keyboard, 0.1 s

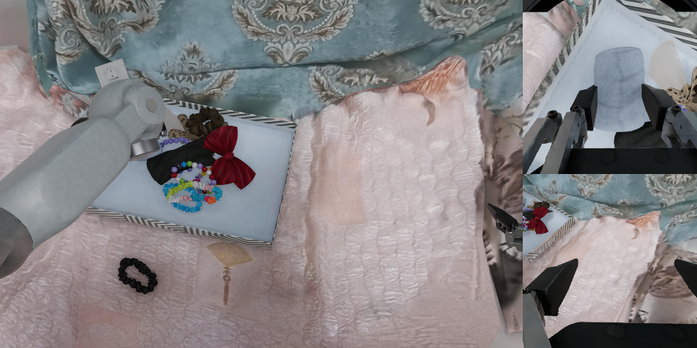R 344 795 339, -32 59 74, 92 -1 40, 98. L -212 1018 536, -11 92 38, 94 -3 34, 47. Camera 1055, 0 91 42, 100 0 0

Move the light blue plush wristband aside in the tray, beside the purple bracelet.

L> f1 z13
